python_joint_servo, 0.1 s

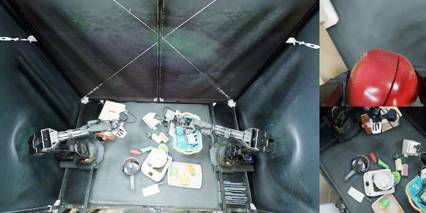R joints -20 -12 23 2 24 -2, 147 -23 263, 25 76 -59, -95 32 1, 0. L joints 26 -23 44 9 55 -33, 136 250 120, 21 -14 -97, -59 -81 -1, 49. Camera -223 -1 1229, 45 -1 -89, 2 -100 2
right.servo_j([-0.351, -0.204, 0.399, 0.044, 0.417, -0.030])
right.gripper.move(0.000)
left.servo_j([0.448, -0.398, 0.774, 0.155, 0.954, -0.580])
left.gripper.move(0.049)

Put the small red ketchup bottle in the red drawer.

right.gripper.move(0.001)
left.servo_j([0.552, -0.507, 0.783, 0.148, 1.062, -0.599])
left.gripper.move(0.008)
